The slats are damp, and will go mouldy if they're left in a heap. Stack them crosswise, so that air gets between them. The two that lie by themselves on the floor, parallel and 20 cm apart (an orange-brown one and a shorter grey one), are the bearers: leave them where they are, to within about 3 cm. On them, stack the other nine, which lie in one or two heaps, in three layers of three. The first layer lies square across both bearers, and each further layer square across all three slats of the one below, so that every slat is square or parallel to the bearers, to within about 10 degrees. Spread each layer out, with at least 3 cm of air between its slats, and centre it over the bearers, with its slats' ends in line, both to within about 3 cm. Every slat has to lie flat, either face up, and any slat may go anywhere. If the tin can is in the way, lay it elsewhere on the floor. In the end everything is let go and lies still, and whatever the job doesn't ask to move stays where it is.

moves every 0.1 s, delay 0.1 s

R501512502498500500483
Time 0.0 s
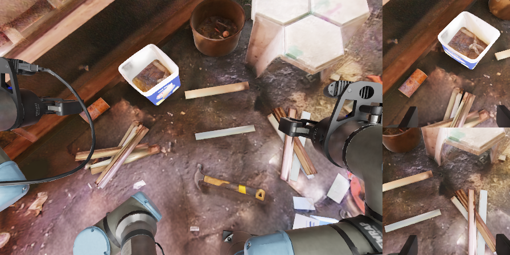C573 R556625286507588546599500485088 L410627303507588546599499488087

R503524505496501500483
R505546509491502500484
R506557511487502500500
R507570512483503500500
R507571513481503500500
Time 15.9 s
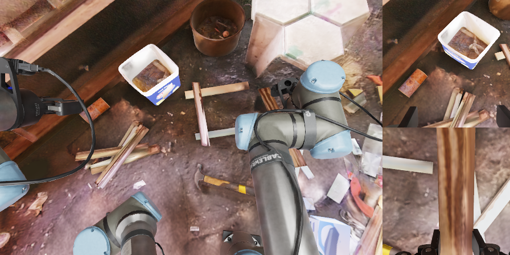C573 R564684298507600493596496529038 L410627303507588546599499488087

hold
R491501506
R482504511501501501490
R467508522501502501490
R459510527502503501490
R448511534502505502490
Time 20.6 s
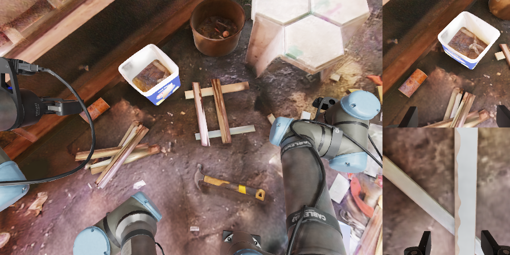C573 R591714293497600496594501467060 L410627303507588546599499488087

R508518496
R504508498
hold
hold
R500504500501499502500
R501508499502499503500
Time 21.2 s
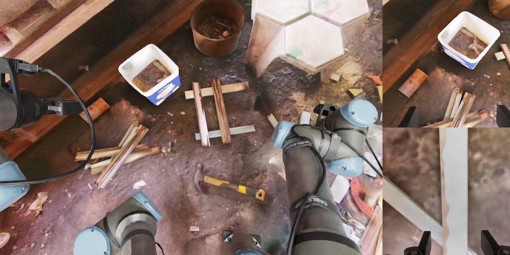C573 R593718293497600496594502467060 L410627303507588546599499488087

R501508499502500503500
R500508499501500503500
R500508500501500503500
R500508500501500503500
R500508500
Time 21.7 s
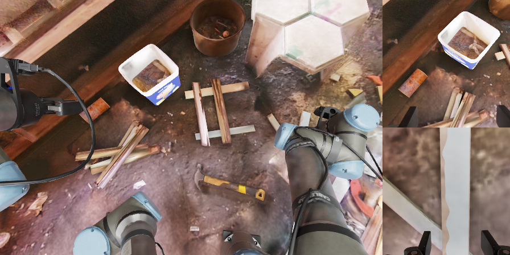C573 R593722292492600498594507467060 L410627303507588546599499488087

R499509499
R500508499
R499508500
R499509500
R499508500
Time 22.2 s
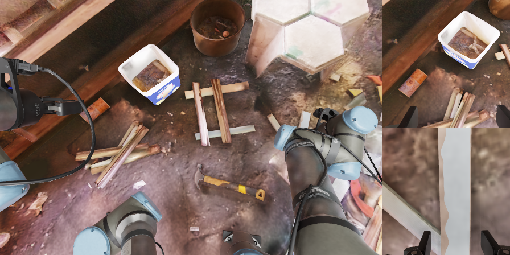C573 R593725292491600498594508467060 L410627303507588546599499488087

R500504500
hold
hold
hold
R500500500500500500460
R500500500500500500460
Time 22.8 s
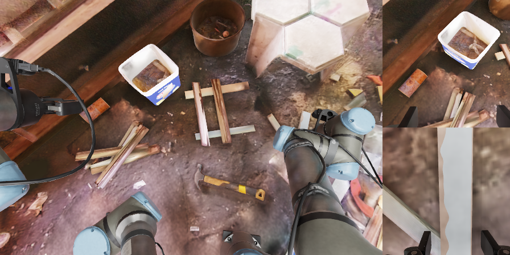C573 R593727292491600498594508467058 L410627303507588546599499488087

R500500500500500500460
R500500500500500500460
R500488500500500500465
R500477500500500500465
R499456501500499500465
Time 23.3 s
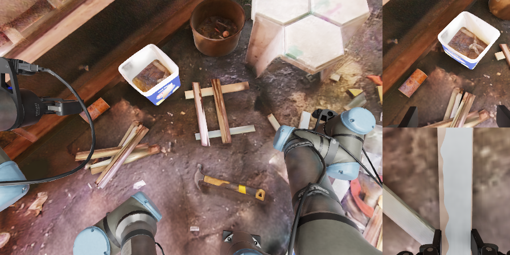C573 R593725292491600498594508467035 L410627303507588546599499488087

R498446501
R488435503501495499490
R478433504501493498490
R460440507501489498490
R449448509501488498490
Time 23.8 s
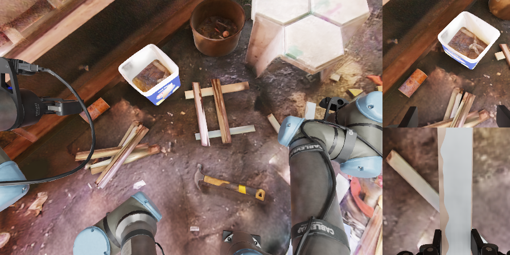C573 R587700293492600498596507473035 L410627303507588546599499488087

R442463509501489498490
R445470509501491498490
R456481507501494499490
R466486505500495499490
R483492503
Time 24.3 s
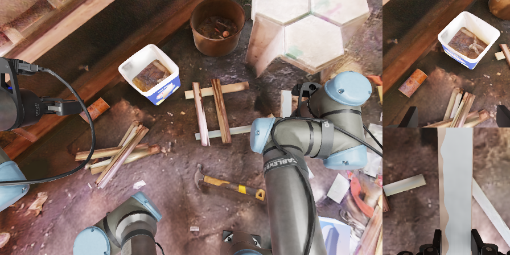C573 R564685297495600499599505488035 L410627303507588546599499488087

R493496501
hold
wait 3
R494502509500499500490
R488505518500497500490
R478510533501494499490
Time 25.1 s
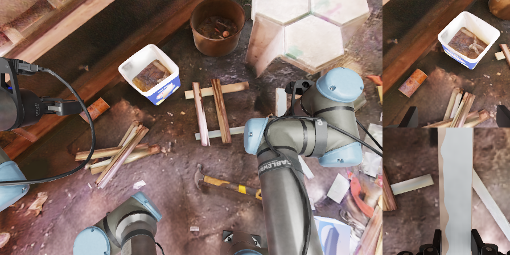C573 R561684298496600498599504489035 L410627303507588546599499488087

R473513542501492499490
R466515552501489498490
R463516556501488498490
R463525556501487498490
R465534553501487498490
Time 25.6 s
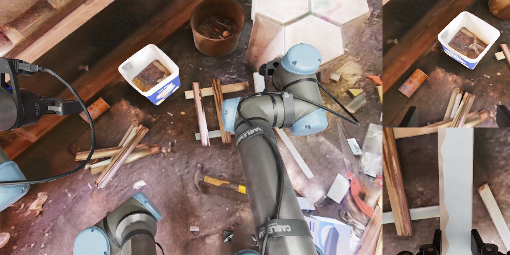C573 R547690319498600499600502504035 L410627303507588546599499488087

R473550541500491498490
R479559531500494499490
R490563515
R495560507
R499546500
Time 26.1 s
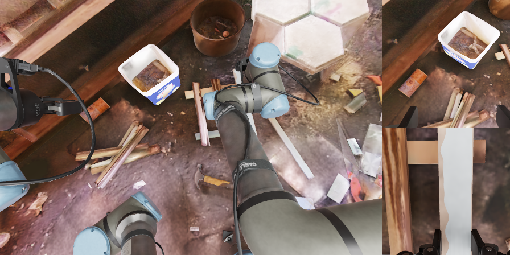C573 R538712334500600500599500515036 L410627303507588546599499488087

R499535499
R499521499
R499516499
R499509499500500500522
R499506499500500500522
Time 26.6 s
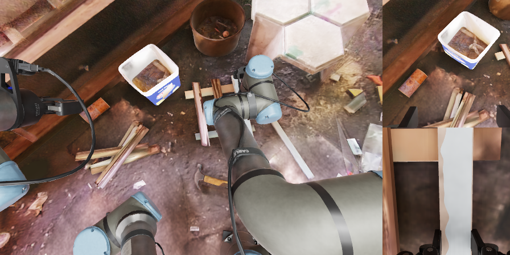C573 R538725334500600500599500515036 L410627303507588546599499488087

R499503499500500500522
R500502499500500500514
hold
hold
hold
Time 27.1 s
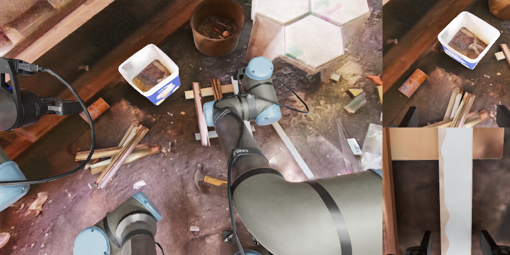C573 R538725334500600500599500515057 L410627303507588546599499488087

hold
R499488498
R499475497
R504452490500498500500
R509440486501496500500
R524438475501493500492
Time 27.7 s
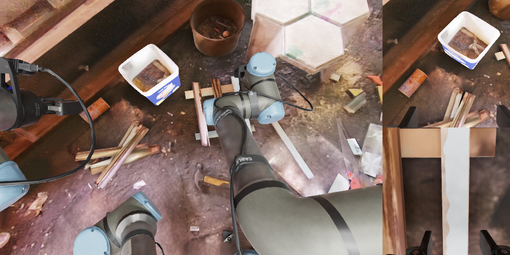C573 R538715331500600500599500516057 L410627303507588546599499488087

R535445468500491500492
R550461459500490500493
R555471456500489500500
R560489454500489500500
R560496454500488500500
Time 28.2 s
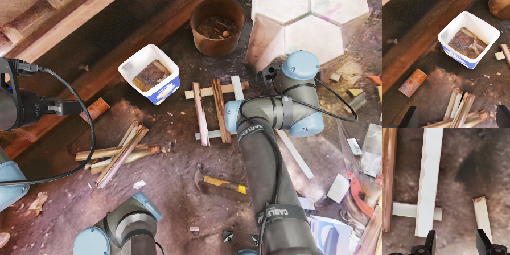C573 R557696316500600500595500530049 L410627303507588546599499488087

R557518456500489500500
R553531459500490500500
R540549468500492500500
R530556475500494500500
R517551486500497500500
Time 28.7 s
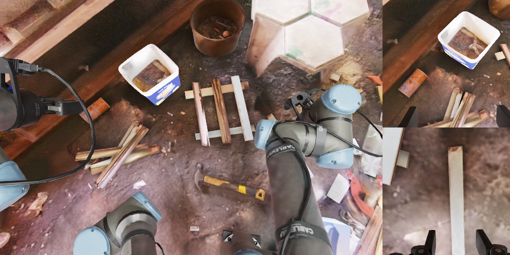C573 R580708298500600500589500545049 L410627303507588546599499488087

R512540490
R505520496
R502509497
hold
hold
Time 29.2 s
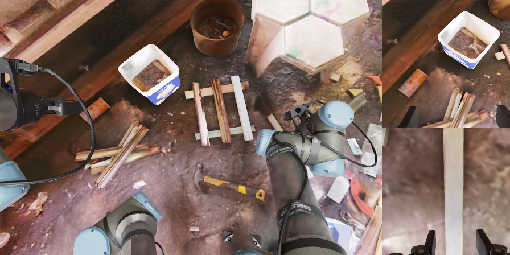C573 R583720295500600500589500546049 L410627303507588546599499488087

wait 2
R500503500
R500507500
R500508500
R500509500
R500509500
R500512500
R500512500
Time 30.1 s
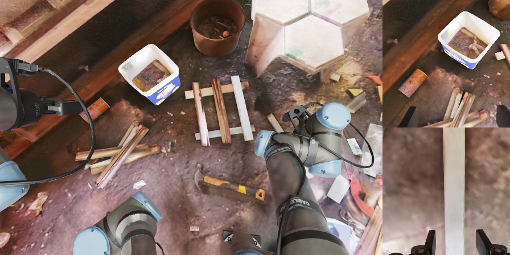C573 R583724295500600500589500546049 L410627303507588546599499488087

R500512500
R500512500
R500508499
R500504499
hold
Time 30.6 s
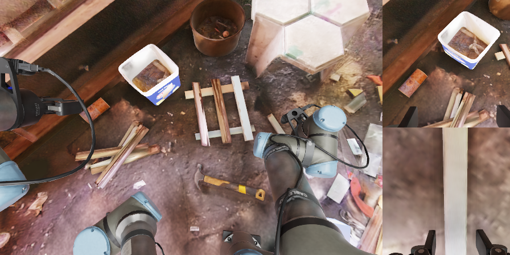C573 R583728295500600500589500546049 L410627303507588546599499488087

hold
hold
R501500500500499499460
R501500500500499499460
R500500501500500500460
R499500501500500500470
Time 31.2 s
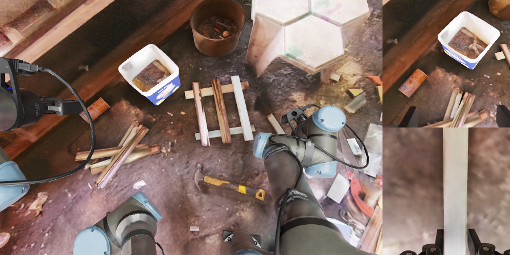C573 R584728295501600500588500547028 L410627303507588546599499488087

R499489501500500500475
R500479500500500500475
R500459500500499500475
R499448501
R492436503500489500490
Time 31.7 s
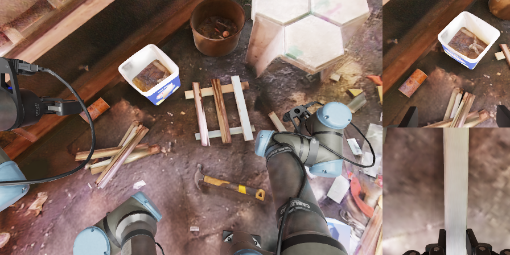C573 R583717295500600500588500548025 L410627303507588546599499488087

R484434505500481500490
R469437509501471500490
R459443511501470500490
R451457513500472500490
R451467513500476500490
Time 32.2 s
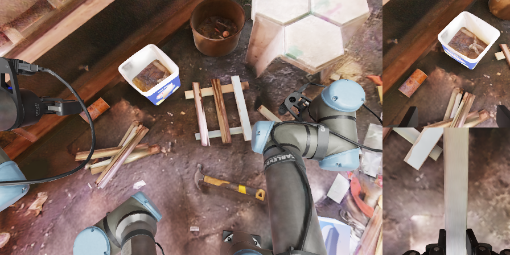C573 R572692298500600500567500574025 L410627303507588546599499488087

R460479510500483500490
R469484508500488500490
R485492504500495500490
R493496503
hold
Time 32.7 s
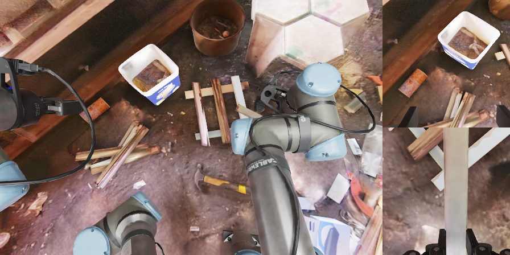C573 R557684301500600500550500587025 L410627303507588546599499488087

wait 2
R491502502500497500490
R481505505500493500490
R465509509500485500490
R456512511500479500490
R446515513500472500490
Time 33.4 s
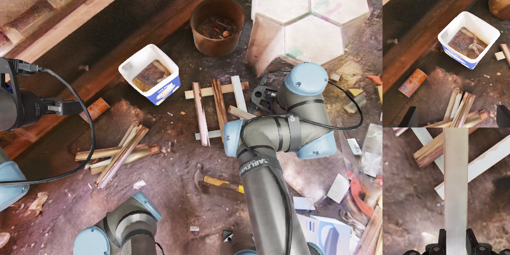C573 R547686304500600500537500593025 L410627303507588546599499488087

R443517514500468500490
R443526514500467499490
R445534513500468499490
R457549510500477499490
R467556508499485500490
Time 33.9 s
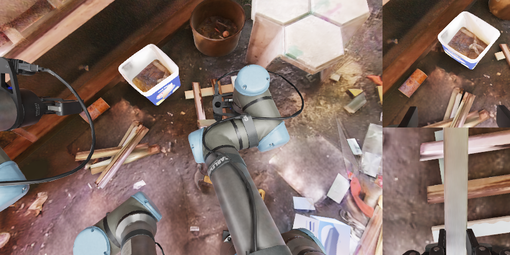C573 R525696309500600501494499600025 L410627303507588546599499488087

R484558503499495500490
R491553501
R498540499
R499531500
R500518500
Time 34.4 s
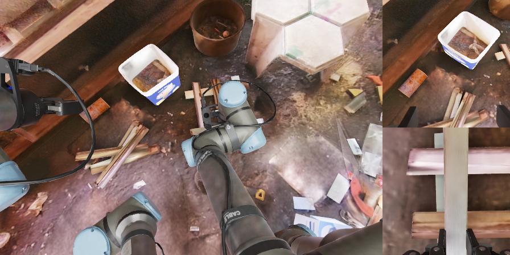C573 R519718311500600500485500599025 L410627303507588546599499488087

R500514499
R500507499500500500522
R500505499500500500522
R500502499500500500522
R500502499500500500512
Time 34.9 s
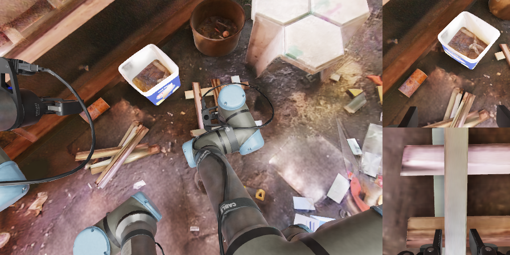C573 R519723311500600500485500599041 L410627303507588546599499488087

hold
hold
hold
hold
R500488500 L497511498498502501483
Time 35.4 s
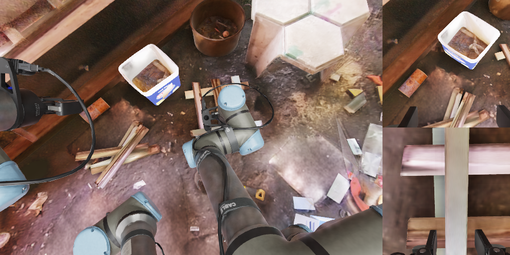C573 R518723311500600500485500599047 L410627303507588546599499488087

R500476501 L494521496496505502483
R502453501 L490533494492508503484
R503440500 L488535494491510503500
R512428497501502506540 L489537493489510503500
R518426494501505512540 L490535493489511504500
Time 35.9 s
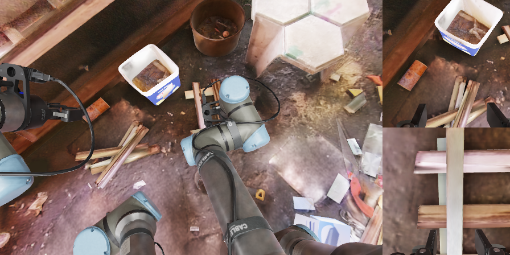C573 R519707310500600500485500599048 L407638301508592537598500478070

R531429489501508519539 L490533494489511504500
R537432487500509522526 L490533494489512504500
R549440483500510525513 L491532494490511503500
R553444482501510525500 L491532494489511504500
R557449480501511525500 L491532494490511504500
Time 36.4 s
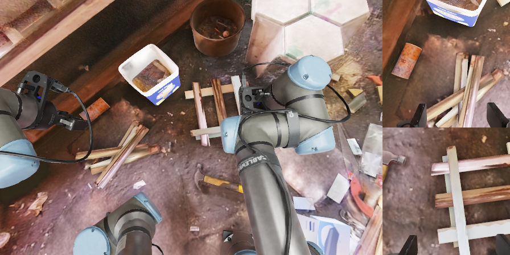C573 R535678305470595502498498600088 L402652298507598520592501462070

R557450480501510524500 L490533494489511504500
R555454481500509521500 L489535493490511503500
R551457482501507518500 L489536493489511504500
R539467487500505513500 L490534494491509503500
R530475490501504509500 L491531495493507503500
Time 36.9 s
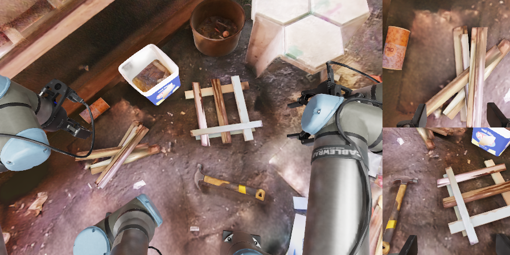C573 R559657296441580508513499599088 L398667295504600503585498447070

R515488495500502504500 L494519497497504501500
R507494498 L498508498
hold
hold
hold
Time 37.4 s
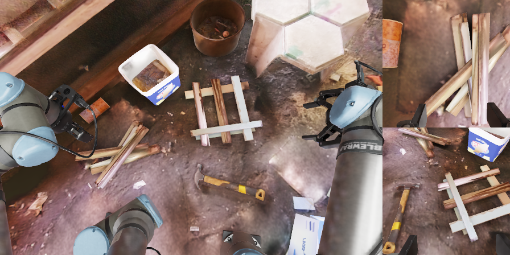C573 R565652295436577510516500599088 L396673294502600498582497442070

hold
L504510497500500500495
L508519494500500500495
L515535489
L519544487
L524555483501500501500
L525558483
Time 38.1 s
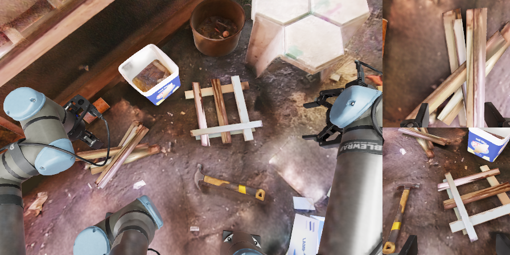C573 R565652295436577510516500599088 L401686290502600498582497443065

L525556482
L522552484
L517540487
L513531491500500501500
L507515495
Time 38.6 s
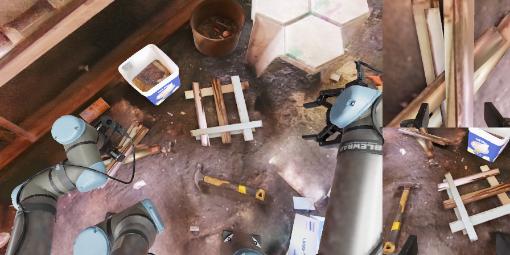C573 R565652295436577510516500599088 L411709283501600499582499443065

L503507498
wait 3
L500504500
L500508500
L500508500
L500508499
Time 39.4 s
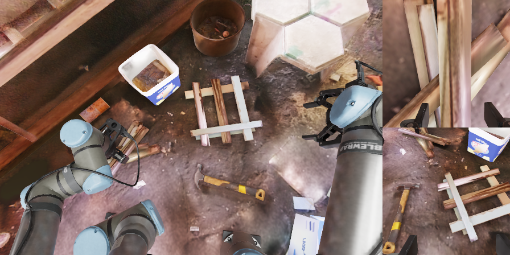C573 R565652295436577510516500599088 L413713283500600499582499443065

L500509500
L500508499
L499508500
L500508499
L500507500
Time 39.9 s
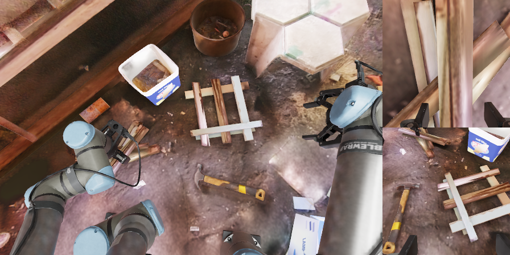C573 R565652295436577510516500599088 L413716283500600499582499443065

L500507500
L500508500
L500508500
L500504500
hold
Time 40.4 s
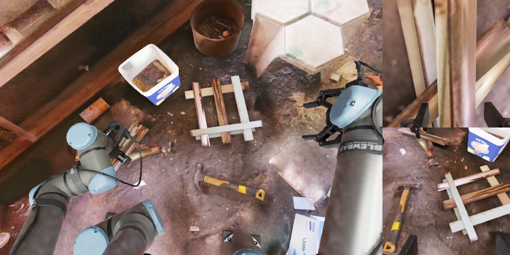C573 R565652295436577510516500599088 L412720283500600499582499443065

hold
hold
L500500500500500500460
L500500500500500500460
L500500500500500500460
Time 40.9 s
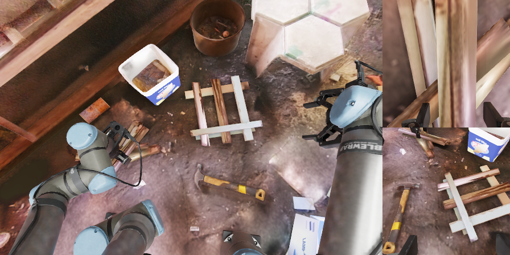C573 R565652295436577510516500599088 L412720283500600499582499443046

L500500500500500500460
L500489500500500500460
L500479500500500500460
L502460499501501500460
L504450498
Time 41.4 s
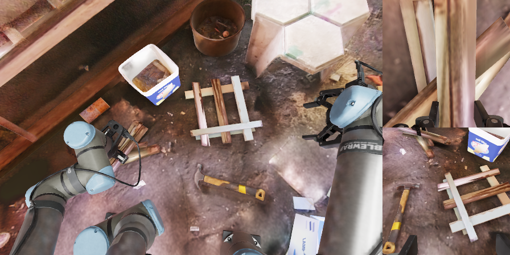C573 R565652295436577510516500599088 L413714282501600499582499443042

L514439493501506500490
L523438489500509500490
L533446484500511500490
L536456483500509500490
L531471485500507500490
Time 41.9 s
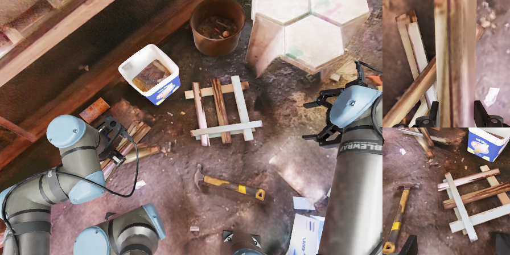C573 R565652295436577510516500599088 L421691278501600499575499434042

L525478488500505500490
L513489494
L506495497
hold
hold
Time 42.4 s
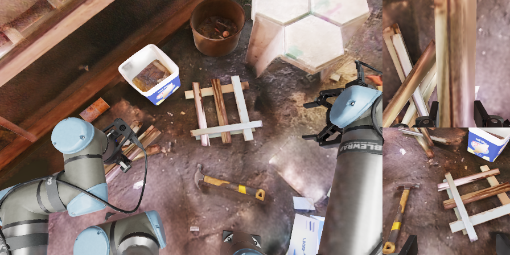C573 R565652295436577510516500599088 L429684274500600499571499430042

L509501506500501500490
L518502512500502500490
L535504523500506500490
L543504530500508500490
L555506537500511500490
L558506540500512500490
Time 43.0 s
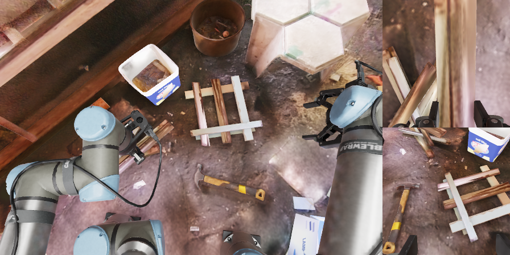C573 R565652295436577510516500599088 L442685282500600499566499425042

L562507542501514500490
L561507542501514500490
L561507541500515500490
L561507541500515500490
L561507541500516500490
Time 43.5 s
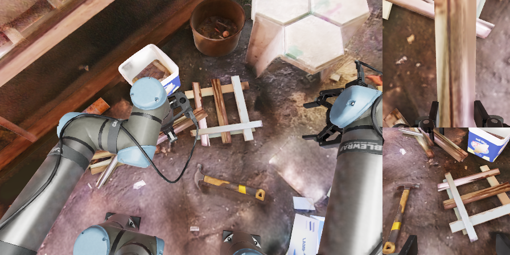C573 R565652295436577510516500599088 L468688301500600499549499413042

L562507541500516500490
L561507542500515500490
L561507542500514500490
L560513540500513500490
L560517540500513500490
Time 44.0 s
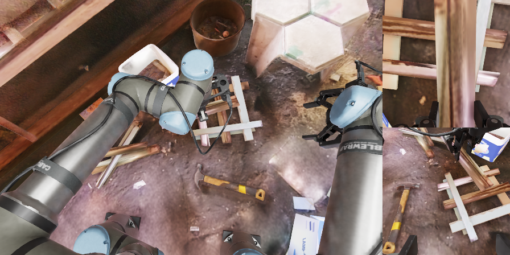C573 R565652295436577510516500599088 L496692320500600500527500404042

L550535533500510500490
L541548528500507500490
L524559515
L514557509
L503546502
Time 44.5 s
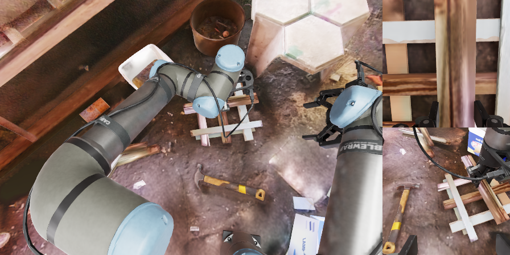C573 R565652295436577510516500599088 L514710333500600500515500401042

L501536500
L500522499
L500516500
L500508500500500500522
L500505500500500500522
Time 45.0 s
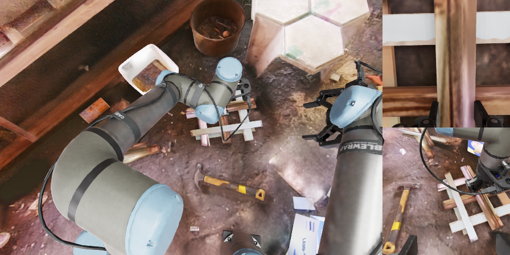C573 R565652295436577510516500599088 L515722333500600500515500401042

L500502499500500500522
L500501500500500500515
hold
hold
hold
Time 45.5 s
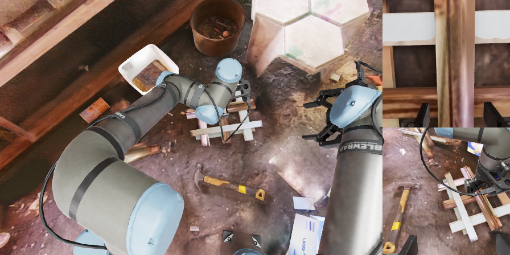C573 R565652295436577510516500599088 L515723333500600500515500401064

L500489500
L500477500
L494456498
L489444496
L470444490499500499494
L457452485499500498494
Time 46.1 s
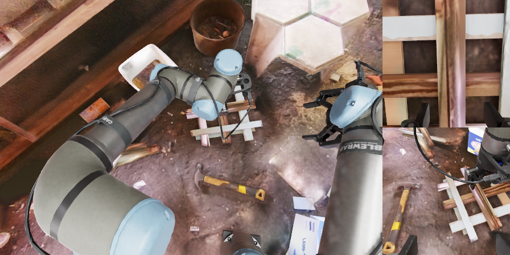C573 R565652295436577510516500599088 L512709332500600499515499401064

L441468478498500497495
L437478476498500497500
L433488475497500497500
L433491475497500497500
L433493474497500497500
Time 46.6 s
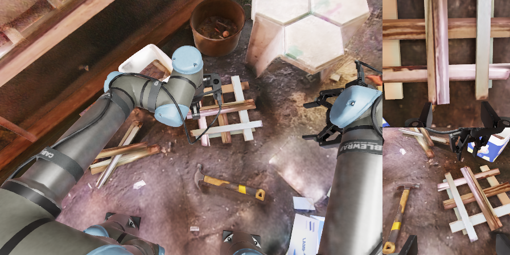C573 R565652295436577510516500599088 L486697322504600496515495401058

L433494474497501497500
L433494474497501497500
L433494475497501497500
L432494474496500497500
L433494474496500497500
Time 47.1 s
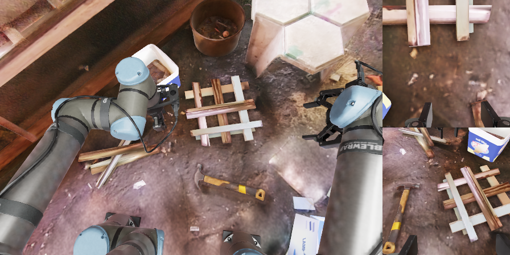C573 R565652295436577510516500599088 L456695310508599491514490401058

L433495474497500497500
L433497475497500497500
L434505475497500497500
L434511474497500497500
L438523475498500498500
